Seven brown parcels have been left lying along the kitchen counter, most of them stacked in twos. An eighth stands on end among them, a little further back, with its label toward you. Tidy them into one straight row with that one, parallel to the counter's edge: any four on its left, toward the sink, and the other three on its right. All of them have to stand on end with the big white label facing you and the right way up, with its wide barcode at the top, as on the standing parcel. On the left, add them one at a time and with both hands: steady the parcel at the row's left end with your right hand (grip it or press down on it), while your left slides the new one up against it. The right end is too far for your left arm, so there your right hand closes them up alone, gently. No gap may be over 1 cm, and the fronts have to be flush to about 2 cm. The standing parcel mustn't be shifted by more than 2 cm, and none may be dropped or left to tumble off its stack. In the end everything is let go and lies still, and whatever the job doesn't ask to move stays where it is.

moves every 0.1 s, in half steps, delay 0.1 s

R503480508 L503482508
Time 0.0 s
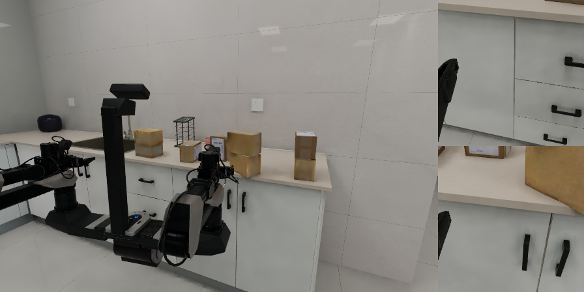C513 R498573475521501598598500479106 L331574512519506598598500481106

R505462516 L503462517
R506432529 L506432529
R510416539 L510410539
R515402547 L512396546
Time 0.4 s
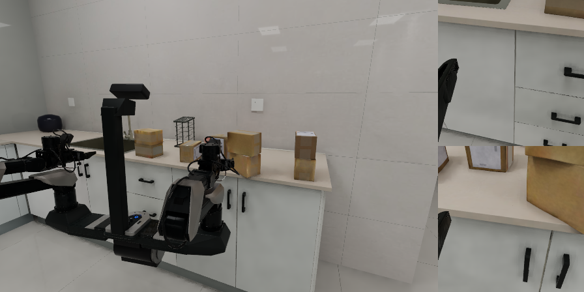C513 R499561480520500598598500480106 L332563517518505598598500482106

R515400552 L513394551
R524400558 L511396556
R519402566 L515398562
R511414578 L516408572
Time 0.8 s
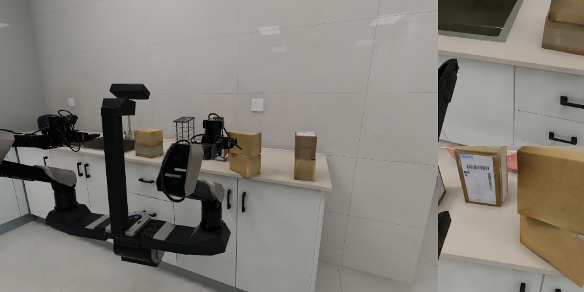C513 R503540489523500597597500477106 L335542527518506598598500482106

R509422586497494499500 L517416581
R497462568498500508500 L534442566500510504500
R473492547499500517500 L553460545504524507500
R438526525500490512500 L570476522500532504500
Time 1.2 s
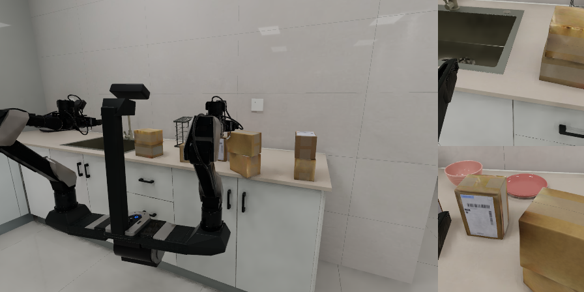C513 R503530502523501597597507477106 L341530539526505597597503474106

R429540511502488503500 L575482515498534504500
R447538505498488501500 L551490506498524501500
R458544516498492504500 L549496503496522500500
R466548526504500510500 L566496499494528501500
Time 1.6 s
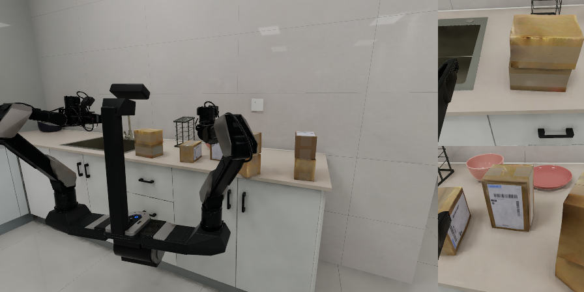C513 R493535504520498598597512481106 L352527540542506591591504458106

R469550522 L554496500497522502500
R477546519496496505500 L556500499497522502500
R484534517502496515500 L568498496497528502500
R488530515501498509500 L556500499497522502500
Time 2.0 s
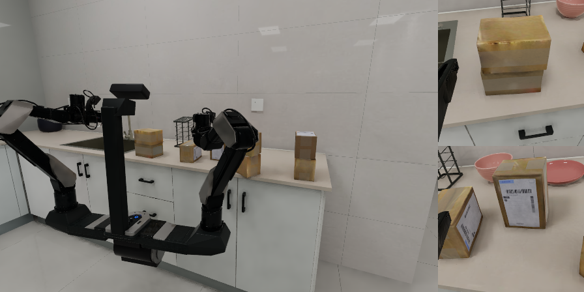C513 R488542507518498598596521483106 L364527540557509582582504443106

R495522508 L557498500498522501500
R499508503 L566494499500526500500
R500504500 L559496501500524500500
L550496502497520499500
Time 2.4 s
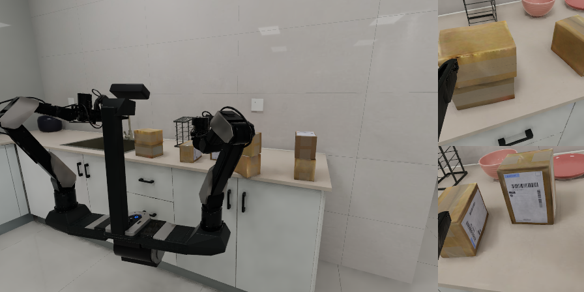C513 R487544508517498599596521484106 L375527540568510572572504431106

L545490500499518498500
L540488501501516497500
L533494501498512497500
L524496501499508498500
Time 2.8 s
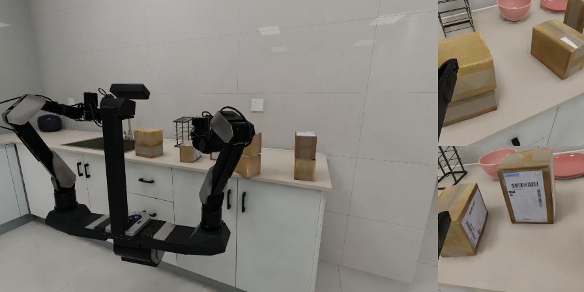C513 R487545508517499599596521483106 L382525540575509565565503424106

L521494499499508498500
L519494500499508498500
L519494500499508498500
L519496500498508497500
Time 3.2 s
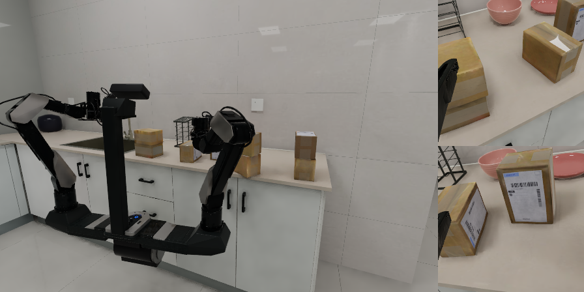C513 R487545508517499598596521483106 L385524539579509561561502421106

L519496500498508497500
L518496498499508498500
L512498500
L507498500
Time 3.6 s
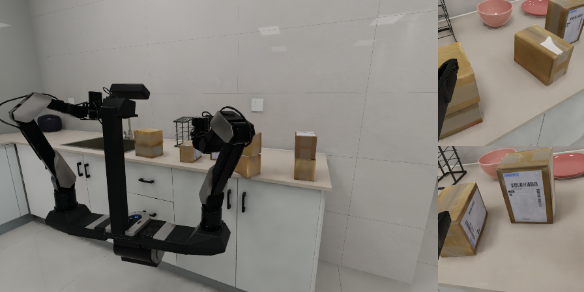C513 R487545508517499598596521483106 L388523539581509558558501418106

L504498500
hold
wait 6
R488506519491498501500
R477512538482498502500
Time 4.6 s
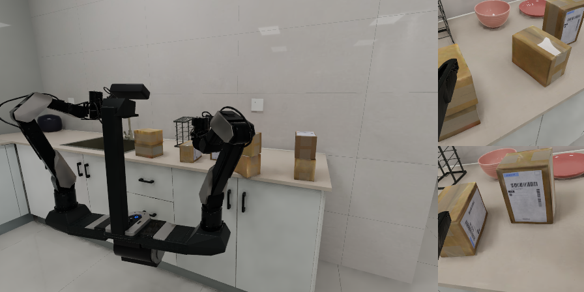C513 R487545509517501599596520483106 L388523539582508557557501418106

R465514554475498501500
R459514563471498502500
R461510559474496500500
R460506557477496500500
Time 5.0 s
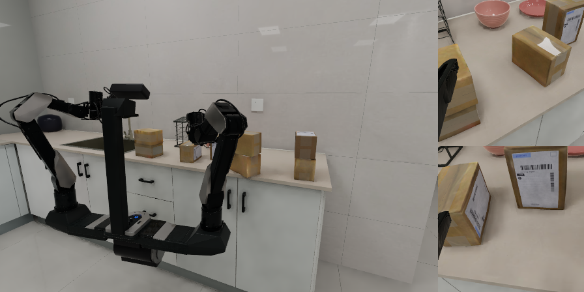C513 R480548520516518597597518481106 L388523539582508557557501418106

R460506560473496502500
R460504560475496501500
R461502562476498499500
R457504564473498498500
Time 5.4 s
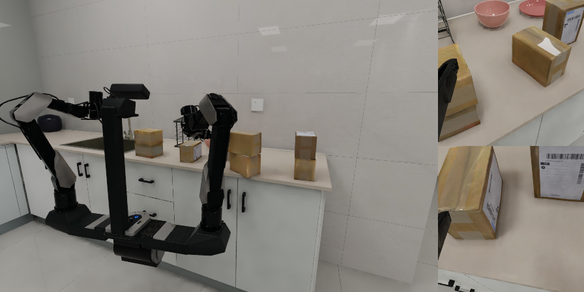C513 R472549530513535593597515480106 L388523539582508557557501418106

R460504560474496500500
R461506562476498499500
R463506565476502496500
R459506570476502496500
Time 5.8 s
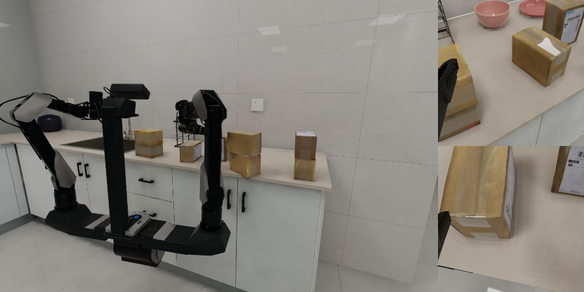C513 R465550541514550585597509479106 L388523539582508557557501418106

R459514567475502497500
R464518560478502499500
R471518551483502499500
R479516541486502500500
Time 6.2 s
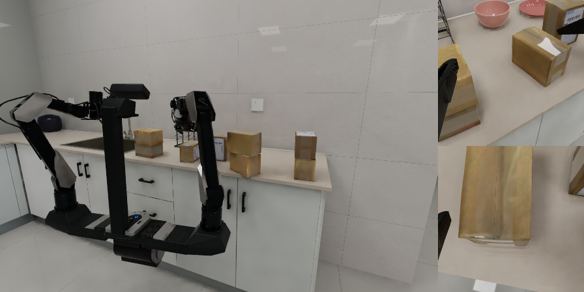C513 R458552552516562577597504477106 L388523539582508557557501418106

R486510530490502499500
R490512522493502500500
R492514517493502500500
R493514516494502501500
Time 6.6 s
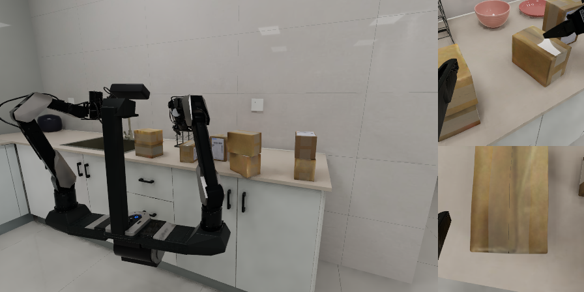C513 R456555556518566573597501476106 L388523539582508557557501418106

R492512514494502501500
R496510512494502501500
R496510512494502501500
R497510514494502501500
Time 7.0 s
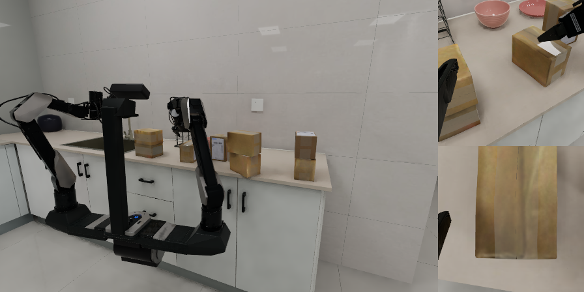C513 R454557558518569570597500475106 L388523539582508557557501418106

R497508511
R499506506
hold
hold
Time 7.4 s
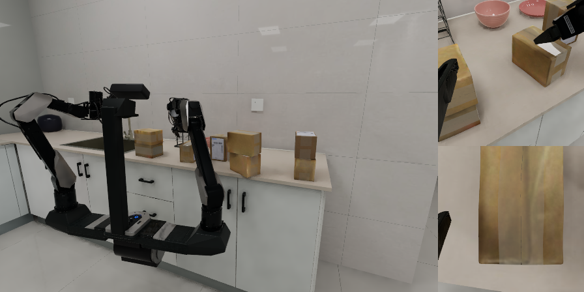C513 R454558559518570569597499475106 L388523539582508557557501418106

hold
R503520505499504503500
R506542510499506503500
R507556512
R508550509
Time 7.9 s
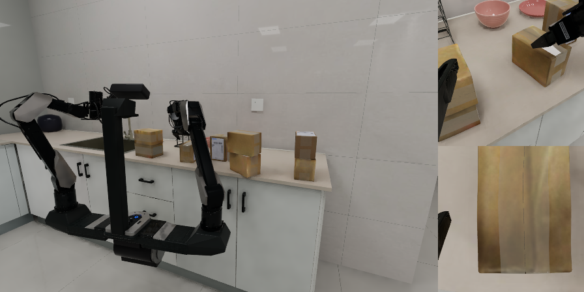C513 R454565561519571568596500472106 L388523539582508557557501418106

R507538507
R506526506
R505522504
R505518504
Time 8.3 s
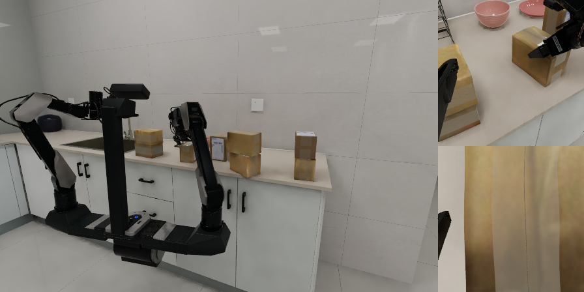C513 R455572563520571567596500472106 L388523539582508557557501418106

R505514504
R503510505
R502512503
R502514503
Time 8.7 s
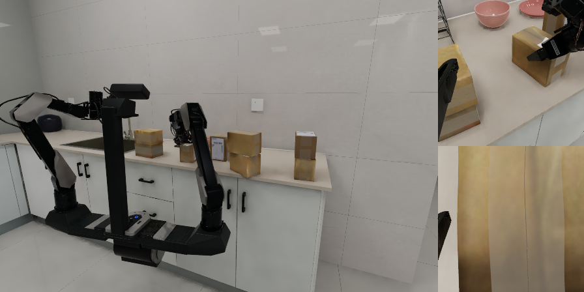C513 R455574564519571568596501472106 L388523539582508557557501418106

R504514502
R502508503500500500460
R503504501499500498460
R501502502500500500471
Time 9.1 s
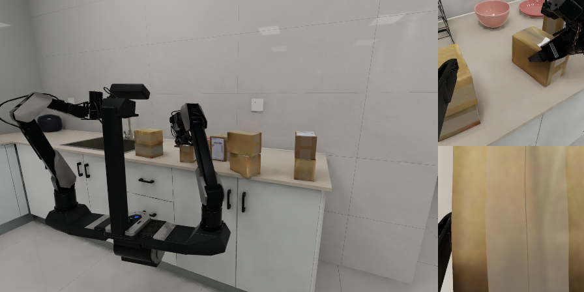C513 R455576564520571568596500472079 L388523539582508557557501418106

R501502502500500500483
R500502500500500500485
R500502500500500500485
R501502502500500500485
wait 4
R500480500
R500460500
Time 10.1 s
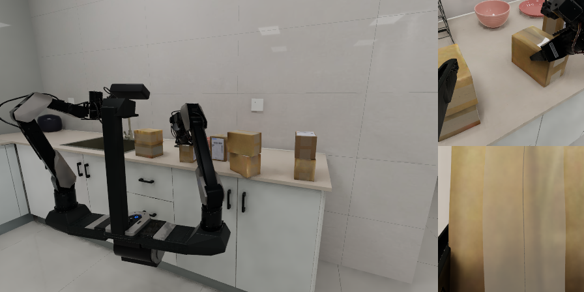C513 R455576564520571567596500472078 L388523539582508557557501418106

R500454504503502508490
R498456508507504515490
R501464509506508522490
R499466510506510529490
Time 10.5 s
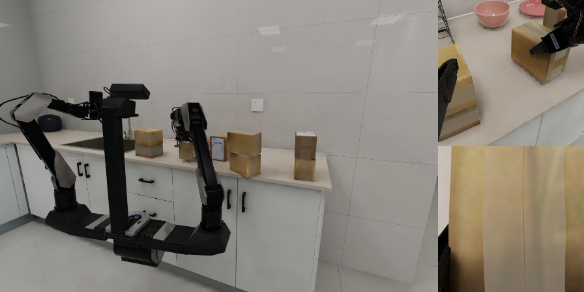C513 R455571565515573567595508469078 L388523539582508557557501418106

R500464512508512532490
R501462513508514535490
R500458512509514537490
R500458512509516537490
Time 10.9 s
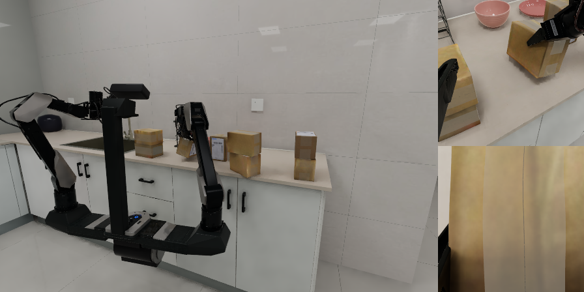C513 R455567567504574567587531461078 L388523539582508557557501418106

R501460509506516536490
R499460510506516536490
R500464507505516535490
R499466506503516536490
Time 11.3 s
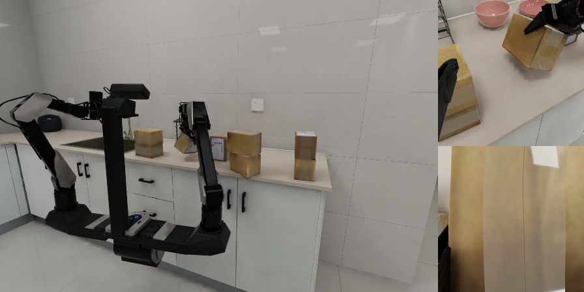C513 R454564569493573568570552451078 L388523539582508557557501418106

R497466507503516536490
R499466506502516534490
R498468504500518535490
R498468504499518533490
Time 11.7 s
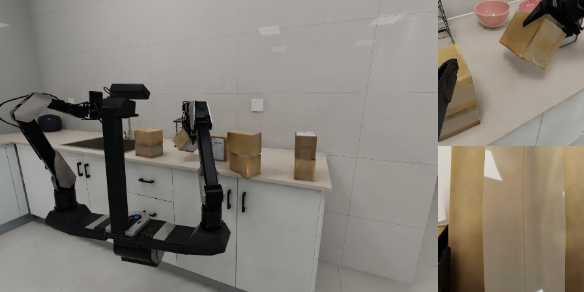C513 R453561570484572567548565442078 L388523539582508557557501418106

R499470503499516533490
R499472503498516534490
R500472500497518533490 L518504506507496500500
R499470498497518533490 L534506509514492500500
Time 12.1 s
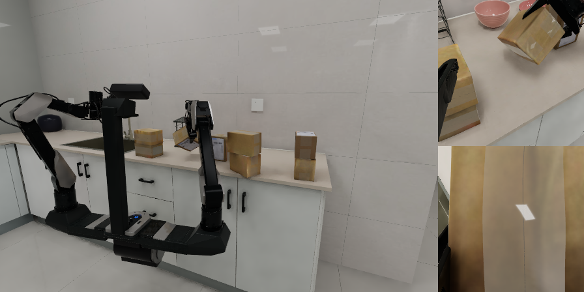C513 R453559571476571567524571433078 L389522540580506559559502419106

R499468498497514533490 L559518508517492501500
R501468497497512530490 L572522507519492500500
R503472498499510522490 L562522502514496500500
R501472497500510519490 L561528504512496500500
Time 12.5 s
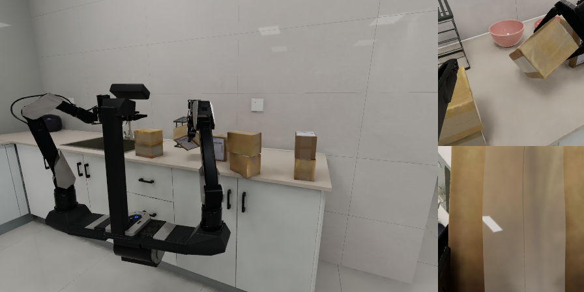C513 R453557571468568566503570429078 L400525542576498565564511424106

R500470496498510523490 L565524509512492497500
R500472496498510523490 L568530507509494499500
R504470495498510523490 L568538507509496504500
R502468496497510525490 L567534510511494503500
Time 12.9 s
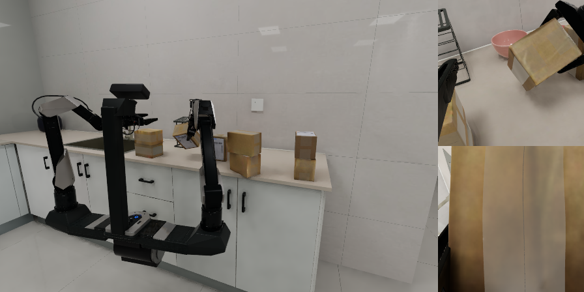C513 R453555570463566565486565425078 L412528544572490568569517429106

R502470496498508523490 L564534512508494502500
R504468495498508523490 L566538511509494504500
R503466493497508525490 L566536511514492503500
R504466495498508523490 L564536508511492503500
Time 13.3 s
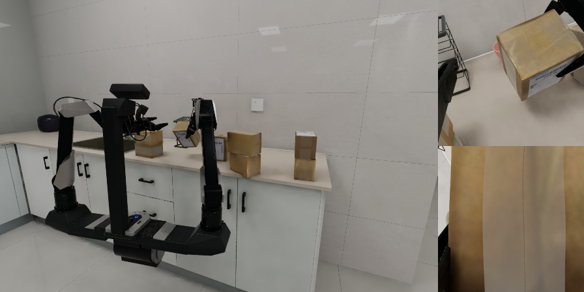C513 R453552570456563564471557423078 L424534547568485571573523435106

R506466494498508523490 L562538513509490504500
R504466495496508524490 L561532519510490501500
R506466494498506523490 L554528518510490501500
R507466496498506523490 L545524519506490501500
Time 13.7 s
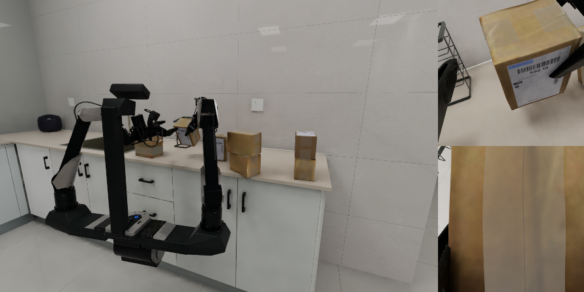C513 R454549569449559563458547422078 L435540550563481575577528443106

R507466496498506523490 L535514518504492500500
R507468496497504518490 L525506517504494500500
R504472495500502514490 L518504514502496499500
R505472497499504517490 L510504508
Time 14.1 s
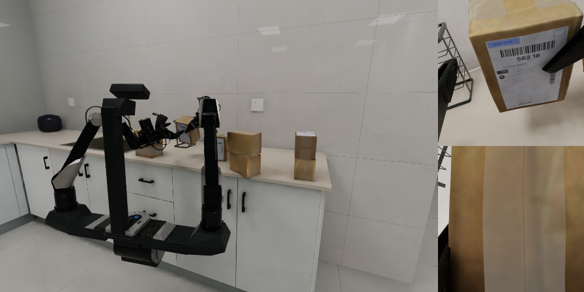C513 R455546569444555562449537422078 L441542553560479577579529446106

R505470497498504520490 L502500503
R510468496498502520490
R507472496500502514490
R508472497498502513490
